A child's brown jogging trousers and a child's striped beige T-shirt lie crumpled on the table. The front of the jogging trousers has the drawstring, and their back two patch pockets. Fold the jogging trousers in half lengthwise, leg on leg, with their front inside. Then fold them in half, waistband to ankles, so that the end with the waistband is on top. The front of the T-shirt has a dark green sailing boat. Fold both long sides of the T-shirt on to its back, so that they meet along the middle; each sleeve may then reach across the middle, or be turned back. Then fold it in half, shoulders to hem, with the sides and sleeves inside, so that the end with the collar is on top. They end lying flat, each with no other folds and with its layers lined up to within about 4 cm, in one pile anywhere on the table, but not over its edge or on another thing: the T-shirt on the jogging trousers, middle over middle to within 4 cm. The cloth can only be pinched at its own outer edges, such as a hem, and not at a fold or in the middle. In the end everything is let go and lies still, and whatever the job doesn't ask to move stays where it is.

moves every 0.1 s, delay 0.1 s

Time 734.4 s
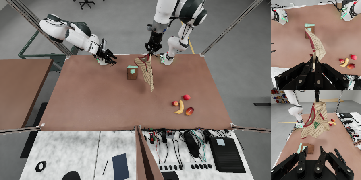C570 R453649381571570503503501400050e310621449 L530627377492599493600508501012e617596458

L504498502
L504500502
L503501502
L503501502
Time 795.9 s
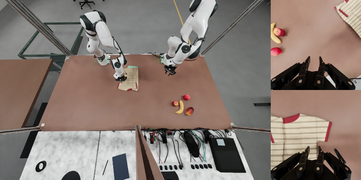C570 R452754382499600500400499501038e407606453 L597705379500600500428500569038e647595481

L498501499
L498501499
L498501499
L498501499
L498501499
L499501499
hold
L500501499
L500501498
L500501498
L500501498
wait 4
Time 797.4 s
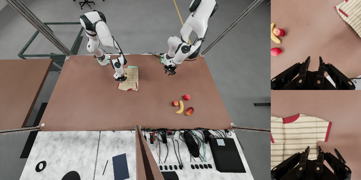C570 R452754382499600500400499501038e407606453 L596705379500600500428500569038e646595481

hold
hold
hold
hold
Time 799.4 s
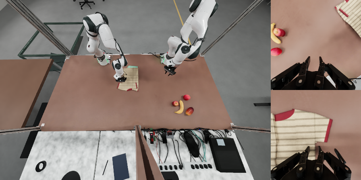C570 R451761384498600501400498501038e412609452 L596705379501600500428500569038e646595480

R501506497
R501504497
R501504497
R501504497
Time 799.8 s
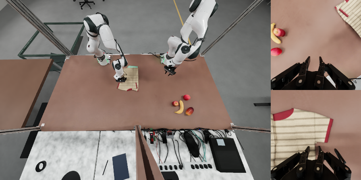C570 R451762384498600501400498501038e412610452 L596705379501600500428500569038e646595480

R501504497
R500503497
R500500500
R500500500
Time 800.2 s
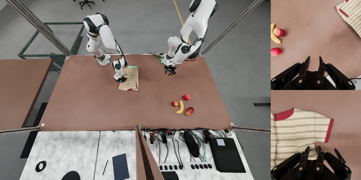C570 R451762383499600500400499500038e412610451 L596705379501600500428500569038e646595480

R500499500
hold
R498497500
R497496500
R497496500
R497496500
R497496500
R497496500
R497496500
R497496500
R497496500
R497496500
R497496500
R497496500
R497497502
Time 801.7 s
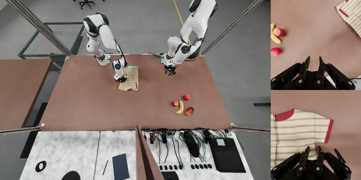C570 R451762382499600500400499500038e412610451 L596705379501600500428500569038e646595480

R499497505
R500497506
R501497505
R502498504
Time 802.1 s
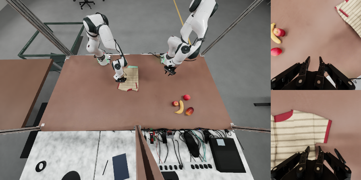C570 R450761382498600499400498501038e412609451 L596705379501600500428500569038e646595480

R502499503
R502500502
R501501501
hold
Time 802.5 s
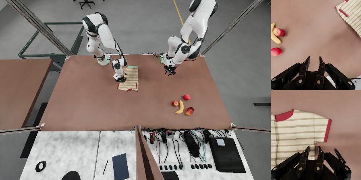C570 R450760383499600500400499501038e411609452 L596705379501600500428500569038e646595480

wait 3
R502502500
R503503500
R503503500
R502503499
R501503498
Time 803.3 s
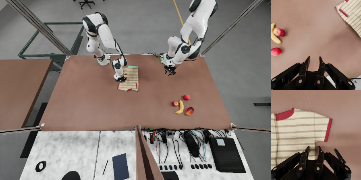C570 R451761384499600500400499500038e411609452 L596705379501600500428500569038e646595480

R501503497
R501503497
R501503497
R501503497
R501503497
R501503497
R501502497
R501502497
R501502497
R501501498
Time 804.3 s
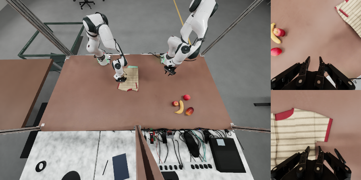C570 R451761383499600500400499500038e411609452 L596705379500600500428500569038e646595480

hold
hold
hold
hold
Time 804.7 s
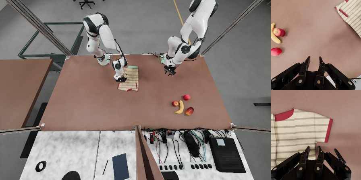C570 R451761383499600500400499501038e412610452 L596705379500600500428500569038e646595480

R499498501
R499497501
R499497501
R499497501
R499497501
R499497501
R499497501
R499497501
R499497501
R499497501
R499497501
R500497501
R500497501
R500498502
R500498502
R499499502
R499500502
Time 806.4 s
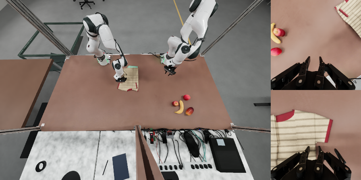C570 R451761382499600500400499501038e412609451 L596705379500600500428500569038e646595480

R498500502
R498500502
R498500501
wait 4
R500500501501500500462
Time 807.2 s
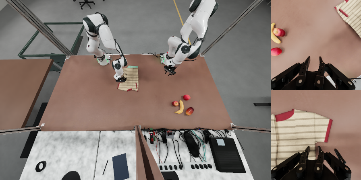C570 R451761383499600500400499500038e411609451 L596705379500600500428500569038e646595480

R501500501500500500462
R501500500500500500465
R501500500500500500483
R500500500500500500488
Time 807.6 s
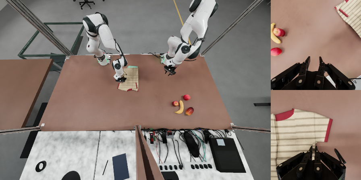C570 R451761383499600500400499500012e411609452 L596705379500600500428500569038e646595480

R500500499500500500488
R500500499500500500488
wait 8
R501498500
R501496500
R502491500
R503486500
R505480500500501501490
R507475501500502502490
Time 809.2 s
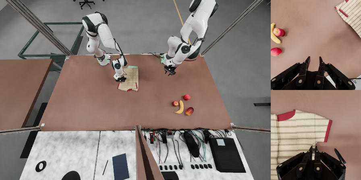C570 R451759383498600500400498499012e410608452 L596705379500600500428500569038e646595480

R511469501500502504490
R515466500500502505490
R520465499500502507490
R524466498500503509490
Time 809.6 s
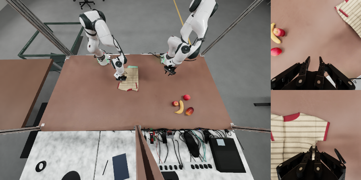C570 R452750383494600501400494498012e406605455 L596705379500600500428500569038e646595480

R528470497499503513490
R532474495498502515490
R536483494497502518490
R537493490496502520490
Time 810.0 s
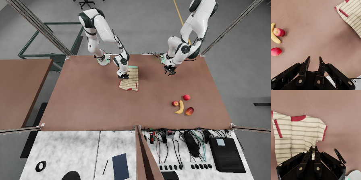C570 R459739385484599504401484498012e406605457 L596705379500600500428500569038e646595480

R538507487495501522490
R537517487495500522490
R531521487495500518490
R527525488495500515490
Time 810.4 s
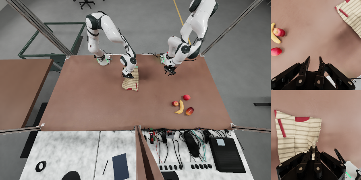C570 R467735386467594503405467498012e417611459 L596705379500600500428500569038e646595480

R523524489496501512490
R521521491497502510490
R518518492498502508490
R517518493498502506490
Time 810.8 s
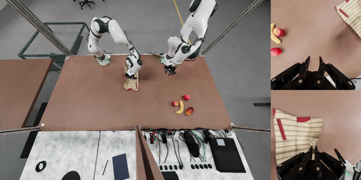C570 R472738384457590501410457498012e427620460 L596705379500600500428500569038e646595480

R516519495498502505490
R515521496498502505490
R514521497499502505490
R514521497499502505490
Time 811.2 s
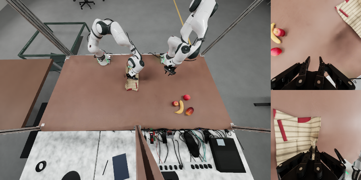C570 R474739384453588500412453498012e430624459 L596705379500600500428500569038e646595480

R513522497499502504490
R512521498499502503490
R511519499
R510518499
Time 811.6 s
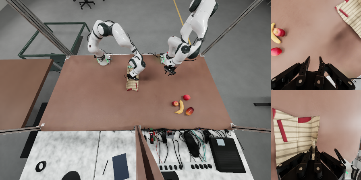C570 R475741383450587500413450498012e432627458 L596705379500600500428500569038e646595480

R510517500
R510516500
R509517500
R508516500
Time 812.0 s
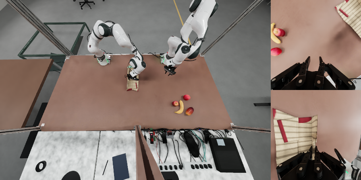C570 R475742383450587500413450499012e433628458 L596705379500600500428500569038e646595480

R506513500
R504508500
R502502500
R501498501
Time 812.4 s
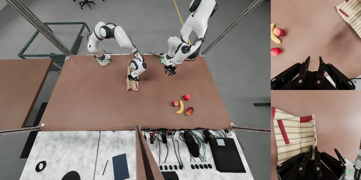C570 R477746383449586500414449500012e435632457 L596705379500600500428500569038e646595480

R500496501
R499496502
R498497502
R498497502
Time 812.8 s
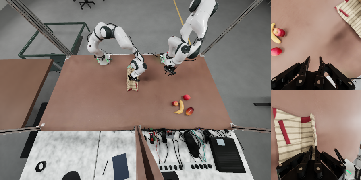C570 R478746382449586500414449500012e436632457 L596705379500600500428500569038e646595480

R498497502
R498497502
R498497502
R498497502
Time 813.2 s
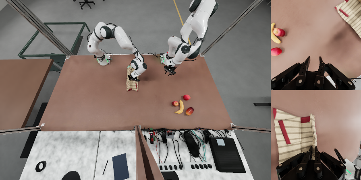C570 R478746382449586500414449500012e435632457 L596705379500600500428500569038e646595480

R498498502
R497500502
R497501502
R498501502
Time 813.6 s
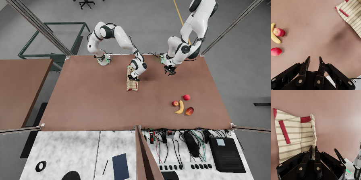C570 R477745383449586501414449500012e435631457 L596705379500600500428500569038e646595480

hold
hold
hold
hold
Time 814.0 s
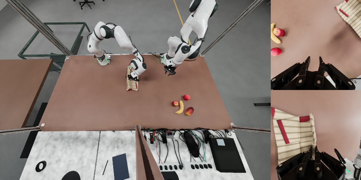C570 R477745383449586501414449500012e435631457 L596705379500600500428500569038e646595480

hold
hold
R500501498
R500500498
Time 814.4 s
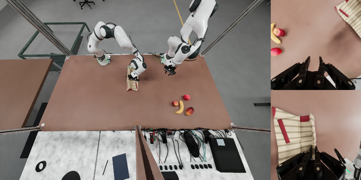C570 R477745383449586501414449500012e435631457 L596705379500600500428500569038e646595480

hold
hold
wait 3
R500500499500499500519
R500500500500499500519
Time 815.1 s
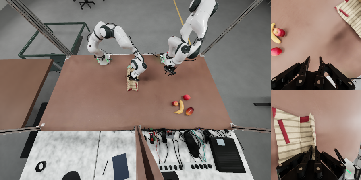C570 R477745383449586501414449500012e435631457 L596705379500600500428500569038e646595480

R500500500500499500519
R499500500500499500507
hold
hold
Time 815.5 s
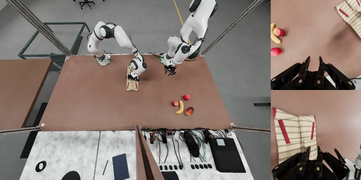C570 R477745383450586500414450500031e435631457 L596705379500600500428500569038e646595480

hold
hold
hold
hold
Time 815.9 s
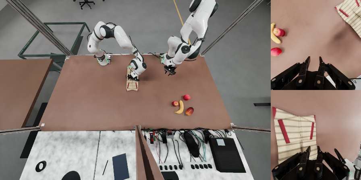C570 R477745383450586500414450500031e435631457 L596705379500600500428500569038e646595480

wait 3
R502497499
R504493499
R507488498500499500500
R509484497501498500500
R510481494503495499500
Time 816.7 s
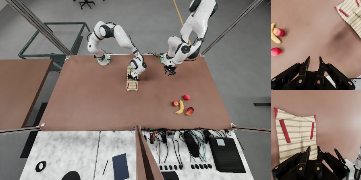C570 R478744383451587500413451499031e434630458 L596705379500600500428500569038e646595480

R510479492504492499500
R509480489506489498500
R508482486508486497500
R504487483510483496500
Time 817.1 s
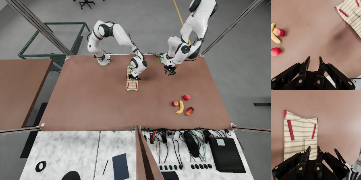C570 R481739382453588499412454489031e433628457 L596705379500600500428500569038e646595480

R501493480511480495500
R499498479512478494500
R499502479512477493500
R498504481511477493500
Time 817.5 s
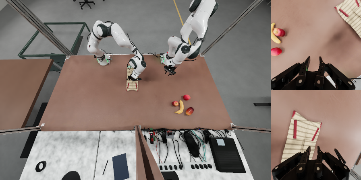C570 R480736376458591499415460465031e431626454 L596705379500600500428500569038e646595480

R497504482511477492500
R496503484510476492500
R496503484510476492500
R496502484510475492500
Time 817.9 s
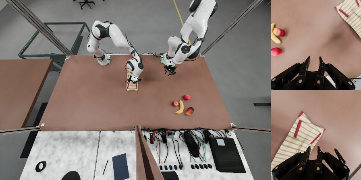C570 R479738370465594499424471441031e428625450 L596705379500600500428500569038e646595480

R496502484509475492500
R496503483509475492500
R496503484508475492500
R496504484508475492500
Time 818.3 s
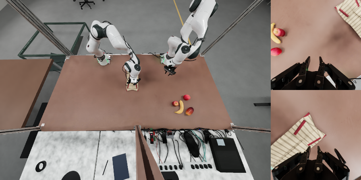C570 R477739364473596499442483421031e425622447 L596705379500600500428500569038e646595480

R497504484507475492500
R497504483507475491500
R497504483506476491500
R497503484506476491500
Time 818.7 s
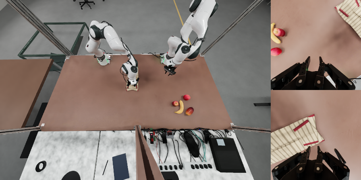C570 R476740358480598499465492407031e422621443 L596705379500600500428500569038e646595480

R498503484506476491500
R499504485506475491500
R500504485505475490500
R500507486505477490500e485499480
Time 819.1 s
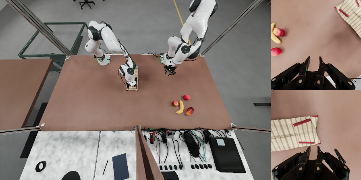C570 R474741352486599498492497400031e419620439 L596705379500600500428500569038e646595480

R500509487505479490500e486500480
R501513489504482491500
R501517490504484492500
R503519493503488494500
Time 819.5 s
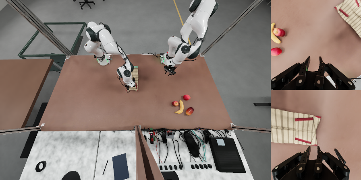C570 R472744348494600498516499401031e415620435 L596705379500600500428500569038e646595480

R504520495503492495500
R505519496503495496500
R506520496503498496500
R506520495502500497500
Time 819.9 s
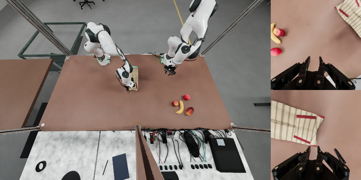C570 R471747347497600499527500404031e414620433 L596705379500600500428500569038e646595480

R506520495502501497500
R506519495502501497500
R506519495502501497500
R506518495502502497500
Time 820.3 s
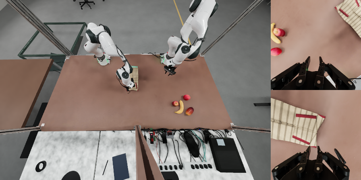C570 R471750347497600499528499404031e415621432 L596705379500600500428500569038e646595480

R506515495503502498500
R506513495503502498500
R506511495503502498500
R506509495502502497500
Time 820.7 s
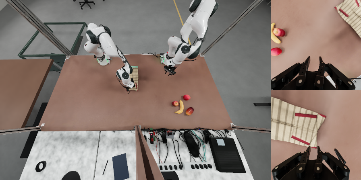C570 R471752347497600499529499404031e416622432 L596705379500600500428500569038e646595480

R506509494502502497500
R506509495502502497500
R505508494502502498500
R505506494
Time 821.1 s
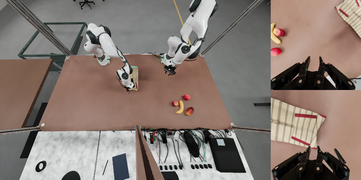C570 R472753347499600500528500404031e415623431 L596705379500600500428500569038e646595480

R505504495
R504501497
R502500500
R501498502
